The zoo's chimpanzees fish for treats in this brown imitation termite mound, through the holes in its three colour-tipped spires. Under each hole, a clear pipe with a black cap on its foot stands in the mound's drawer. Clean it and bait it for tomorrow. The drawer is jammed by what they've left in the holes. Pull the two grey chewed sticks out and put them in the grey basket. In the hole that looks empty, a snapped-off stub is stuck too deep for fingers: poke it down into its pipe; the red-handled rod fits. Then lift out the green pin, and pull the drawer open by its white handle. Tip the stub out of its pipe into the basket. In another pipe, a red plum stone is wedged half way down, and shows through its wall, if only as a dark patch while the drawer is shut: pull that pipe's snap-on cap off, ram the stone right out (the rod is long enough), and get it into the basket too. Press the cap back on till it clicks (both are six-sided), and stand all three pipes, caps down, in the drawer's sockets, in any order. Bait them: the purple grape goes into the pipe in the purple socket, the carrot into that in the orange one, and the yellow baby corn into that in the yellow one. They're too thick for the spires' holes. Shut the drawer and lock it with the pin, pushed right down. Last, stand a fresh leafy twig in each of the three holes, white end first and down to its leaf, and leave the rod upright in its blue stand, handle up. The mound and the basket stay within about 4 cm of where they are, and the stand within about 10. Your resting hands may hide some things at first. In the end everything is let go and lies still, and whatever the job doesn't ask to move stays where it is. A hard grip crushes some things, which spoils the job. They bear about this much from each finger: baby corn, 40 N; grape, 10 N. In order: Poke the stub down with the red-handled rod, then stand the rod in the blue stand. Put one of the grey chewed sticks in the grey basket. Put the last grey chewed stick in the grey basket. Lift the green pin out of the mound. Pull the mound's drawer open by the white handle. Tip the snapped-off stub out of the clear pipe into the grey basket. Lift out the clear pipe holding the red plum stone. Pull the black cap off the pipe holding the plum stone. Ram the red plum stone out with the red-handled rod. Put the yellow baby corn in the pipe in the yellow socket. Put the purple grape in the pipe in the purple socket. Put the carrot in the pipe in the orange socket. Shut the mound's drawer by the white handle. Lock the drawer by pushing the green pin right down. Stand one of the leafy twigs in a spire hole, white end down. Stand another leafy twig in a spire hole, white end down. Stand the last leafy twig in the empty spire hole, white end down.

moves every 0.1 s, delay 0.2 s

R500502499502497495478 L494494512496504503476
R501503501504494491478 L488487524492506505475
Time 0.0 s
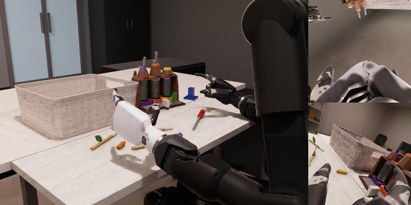C517 R543563515403485480487460591093e634586462 L492556437520457588405469506096e558584355

R503502501505493490492 L486481529492508507491
R503502502505493489484 L487478531492509509483
R503501501506492489482 L485479532491509508482
R503500501506493490493e516494528 L486480530492507508493
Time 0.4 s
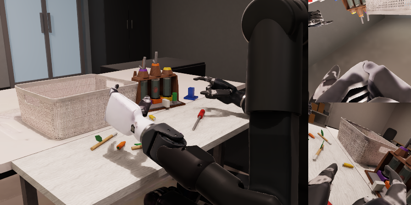C517 R543566514404495474478460589072e637586465 L488555443526466590407468515073e549584356

R503501502506493489492e516493529 L488481531492507508490
R502502502506492488491 L489484535491508508489
R502500503505493490500 L490484533492508508500
R502500502506493490500 L490484534492508507496
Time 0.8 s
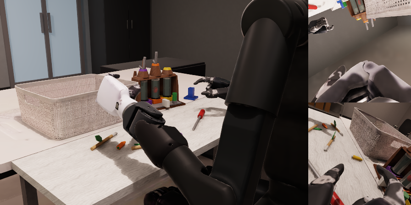C517 R544568514408514463461459583048e643584474 L483549456540482590413463532047e529581361

R502501501506492489500 L491486536491508507495
R502500502506493490500 L492486535492507507500
R502500503506493490495 L492486536492507507500
R502501501506492489495 L493488538491507507500e460474528
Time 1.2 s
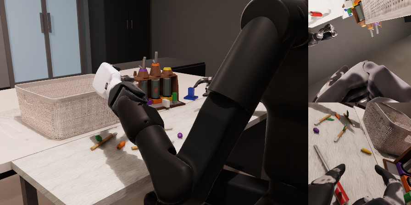C517 R544570514415529455447462576046e646581483 L480546469551496586420462546039e513576370

R502501502506493489500 L493487537492507507500e462472528
R501500503506493490500 L495487537491507507500
R501500503506493490500 L495489539491507506500
R501500503506493490500 L496488539492507507500
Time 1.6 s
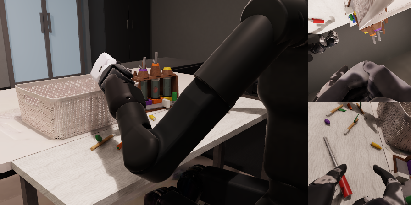C517 R544572513425543449434467568042e647577492 L478543483560511580428463559039e500567380

R501500503506493489500 L497487539492507507500
R501501503506493489500e492489521 L498487541491508507500
R501499504506493490500e491491518 L499486539492508506500
R500499503505493490500 L501485540492507507500
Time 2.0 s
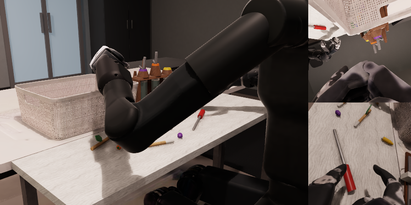C517 R545574512439556445423474559041e646573501 L476542496565526571436468570039e490557392

R500499504506493489500 L502486541491507507500
R500500504506494490500 L504486538492507506500
R500500505506494490500 L507485539492507507500
R500501504506493489500e484490516 L509486540490507507500
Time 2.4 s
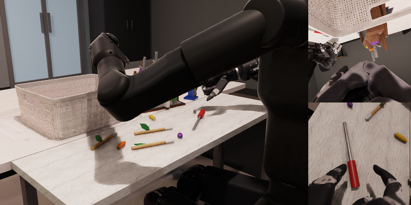C517 R545576512454568443414483548041e642569508 L476541510570540560445475580039e485545407

R500500504506493491500e484493512 L511486536491507506500
R498500502504494493500 L516484535491506506500
R498503501504494492500 L519486535489505507500
R499504501504494492500 L521486532491505507500
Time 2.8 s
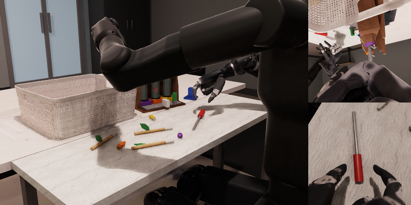C517 R546578512470577444408493539041e638566513 L478538523571552547454484587039e485533422

R499508503503497495500 L523486530492504506500
R499512503502499498500 L522489526491504506500
R500515501e498507492 L521490523492503505500
R500513501501499499500e498508492 L519490520494503504500
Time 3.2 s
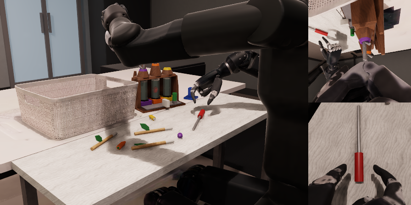C517 R545581512480581445406500533041e634563516 L485536533570562536459494591039e490521436

R500509498 L512493513497502503500
R500503499 L507500508499501502500
L505506505499501502500
L503509503
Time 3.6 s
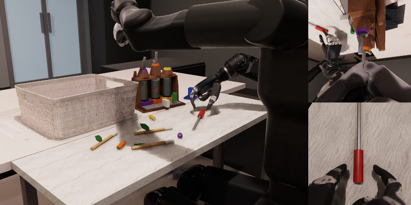C517 R545586512482582446405500532041e634565515 L490534539568567529462499592039e495514444

L504509503
L503509503
L503509504
L503509504499500501500
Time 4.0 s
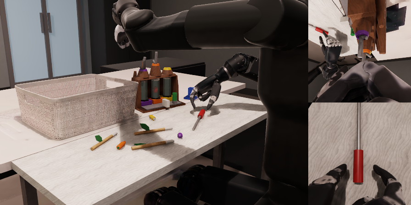C517 R545586512482582446405500532041e634565514 L491536540568568528462500593039e496514445

L502506503
L502502503
L502500502
L502500502
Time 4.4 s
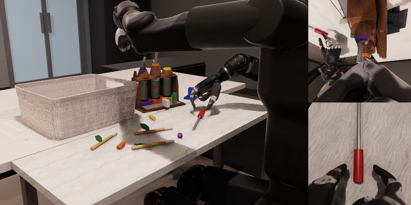C517 R545586512482582446405501532041e634565514 L491539540568569527462501592039e497515446

L501500502
hold
L502499502
hold
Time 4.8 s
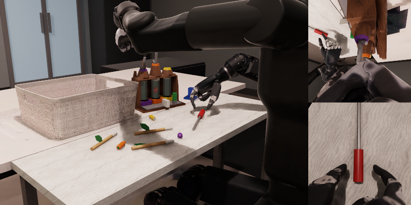C517 R545586512482582446405501532041e634565514 L491539540567569527462501592039e497515446

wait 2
Le495487496
Le492473493
L493501497498500504500e494463494
L488499496499499505500e498458496
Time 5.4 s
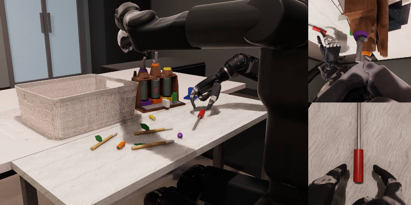C517 R545586512482582446405501532041e634565514 L494540542570566527463501593039e497513446

L487497499501498504500e500466498
L487495501502497503500
L488494501502497502500
L492496501502498500500e500483498
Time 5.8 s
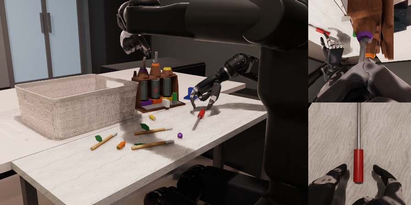C517 R545586512482582446405501532041e634565514 L495541541569569523466503594039e496506446

L495497501e500484499
L493497501502498501500
L493496501502497501500
L494495501502497500500
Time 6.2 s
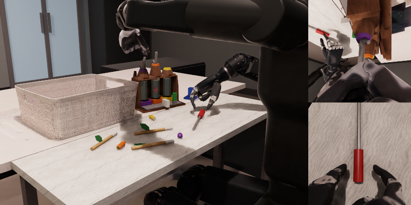C517 R545586512482582446405501532041e634565514 L494541541568569523465502594039e496503446

L497497500
hold
hold
hold
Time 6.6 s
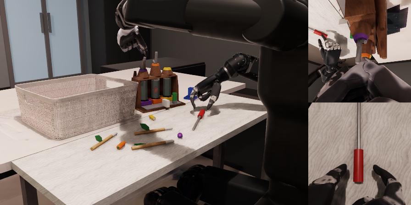C517 R545586512482582446405501532041e634565514 L492540541567570526463500593038e496501445

hold
hold
R501509502 L501509502
R502519504 L503519504
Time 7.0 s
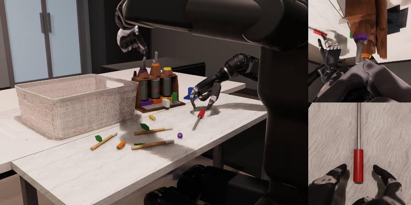C517 R545586512482582446405501532041e634565514 L492540541567569527463500593038e496501445

R502519504 L504520503
R501513501 L503518501
R499507500 L503512501
R499506499 L501509501
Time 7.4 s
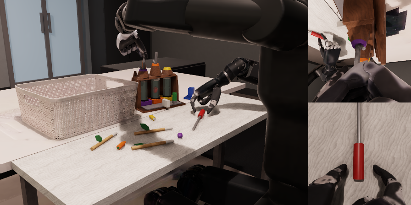C517 R546590514482582446405500532041e635566513 L492544542567569528462500592038e496503446

R500504499499500500461 L501506500500501500465
R500503499499500500461 L501504500500501500465
R499501499500500500490e499503496 L500503500
R500501499500500500489 L500503500
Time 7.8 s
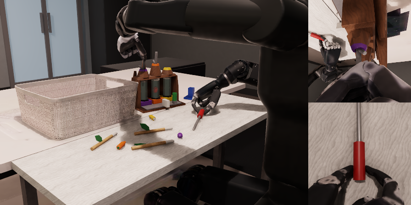C517 R546592514482582446405500532016e635567512 L492546542567569528462500593009e497505446

R500501498500500500489 L500503500
L500503500
R500494501 L500495499
R500487502 L500486499
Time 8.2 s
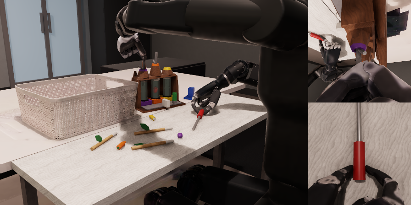C517 R546592514482582446405500532017e634567512 L492546542567569528463499593008e497504446

R500482502 L500477500
R499479502 L500470500
R498474503 L501464500
R498473503 L502459500
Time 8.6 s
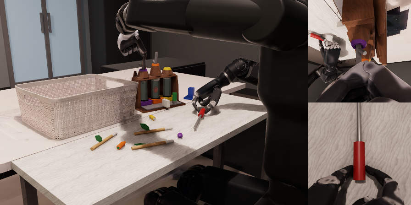C517 R547590513483582445405502532017e634567513 L493543542567570526463500593008e497502446

R498472503 L502456501
R498472503 L503455502
R498480502 L503469502
R498489502 L502484502
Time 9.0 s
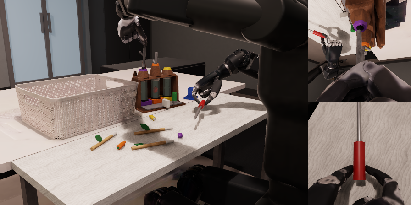C517 R546582513483582445405503532017e633564515 L493530542567570525464501593009e499496447

R500496502 L502494500
R500497502 L501497500
R500497501 L501497500
R500497501 L501497500
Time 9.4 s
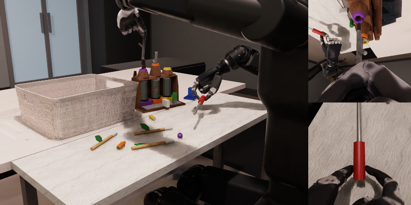C517 R546579513483582446405501532017e632563517 L493524542566570527463499593009e500492447

R500498501 L501498500
hold
hold
hold
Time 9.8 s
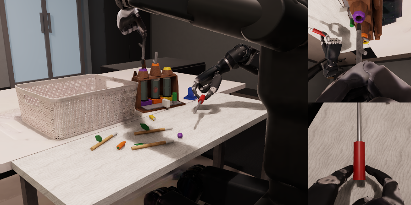C517 R546578513483582446405501532017e632563517 L493524542567570527463500593009e499492447

R496491506505500499490 L492499487498501504498
R491483512509500498490 L484499474496502508498
R487476516513499499490 L476498467495502511498
R490481512510499499490 L477497475497500509498
R491481512510499499490 L477499477498500508498
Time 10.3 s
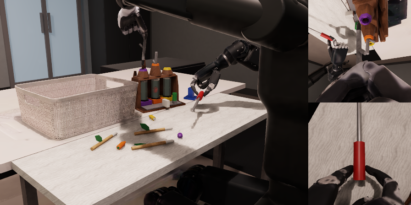C517 R544574516484586451405501532017e630560520 L492524537564574522467501594009e497490443

R491479515512500498490 L475502475498501508498
R489474517514500497490e486468521 L472503472498501508498
R492481511509499499490e492474517 L479501482499500505498
R494480513510499499490 L476502483500499505498
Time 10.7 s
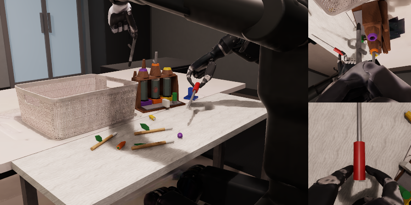C517 R541567521487592464405499532017e625553525 L484525527557580518467502595009e491486435

R495479516512500498490 L473505480500500506498
R493476517513499497490 L470508476500501505498
R494481512509499499490 L476506482500500504498
R495481511510499499490 L474507481499498504498
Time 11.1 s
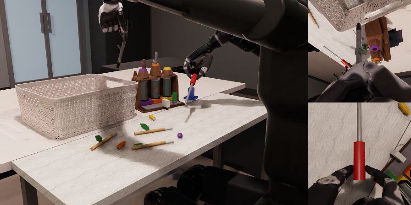C517 R539560526491597476405498530017e621544531 L475525520551584517468500595009e488485429

R497481513512499497490 L472506479499499504498
R496476515513499497490e494467512 L469507476499499504498
R496481512510499499490e497472510 L475507481500498503498
R497478515511499499490 L476510480499498503498
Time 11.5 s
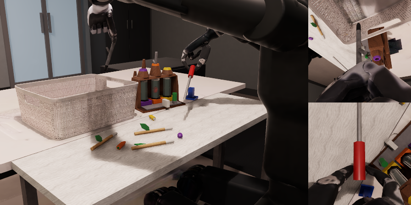C517 R538554530494599489404498528017e618536534 L466527513547587516468500595009e485486423

R497476517513499498490 L475513478499499503498
R497474516514499497490 L474515477498498503498
R497472516514499497490 L479525481498498503498
R497471517515499497490e496464506 L486534488
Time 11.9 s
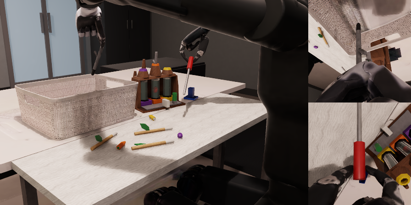C517 R537546535497600504404496526017e616526537 L458530505544588516466500594009e482488418

R497473515514499498490e499465505 L492535491
R498472516514499499490 L497539494
R498473516513499499490 L499540497
R499475515513499497490 L501544499
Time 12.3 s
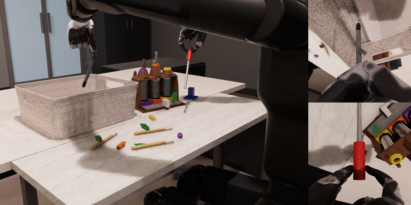C517 R536537540502598522403497523017e614515539 L452540501542589517464499593009e480493415

R500483510509499498490e500476501 L502534498
R499483510510499499490e501475501 L501534498
R499479513512500498490 L501537500
R498476513513499498490 L502539500
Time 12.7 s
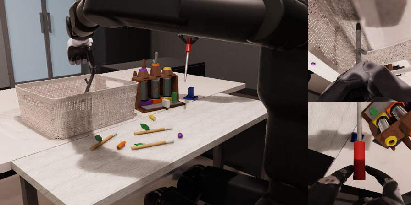C517 R536530544505593535402497521017e613507539 L451553500542589517464500593009e479500415

R498481509509499499490 L501533498
R500484510510499498490e501479498 L501518499499501500534
R500483512512499497490e501476498 L500507499500501501534
R500480511512499498490 L500501501500501501520
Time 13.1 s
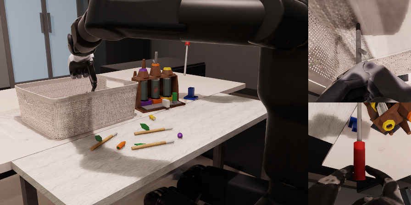C517 R535524548506588548402497519017e612500539 L451564500542589516463501593010e479506416

R499482508509500499490 L500501500500500501505
R499487506509499499490
R499491505510499498490
R499492504509499498490e500484497
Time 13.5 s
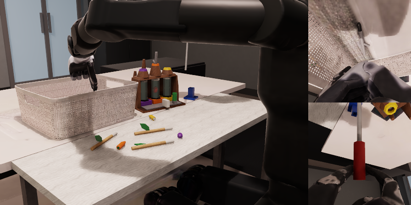C517 R535518551508580559402497518017e613494538 L451565500542589516464500593029e479506416

R499493503508498498490e501483497 Le499505499
R499489503508498499490 Le499506498
R500489502512498498490
R500491501517498496490
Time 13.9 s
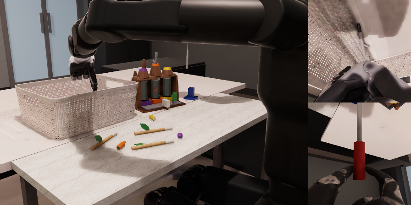C517 R536516553510573567401499516017e612490538 L451565500540590515465500594029e479507416

R500497499512498497490
R498499497504498499490
R498500498
hold
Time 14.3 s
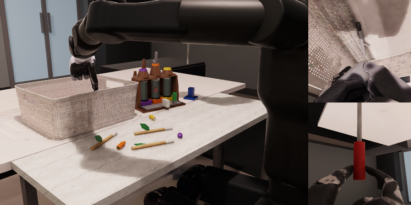C517 R536513554510561578401499514017e612487537 L452565500541590516465500594029e479507416

hold
hold
L500477500
L500454501
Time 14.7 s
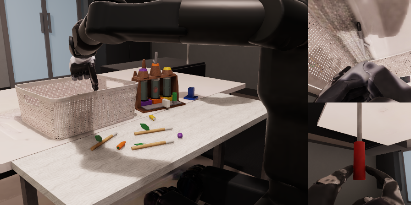C517 R536513554510561578401499514017e612487537 L452565500541590515465500594029e479507416

L508451513503500498500
L516461522504500497500
L521476522503500497500
L527483524502501496500
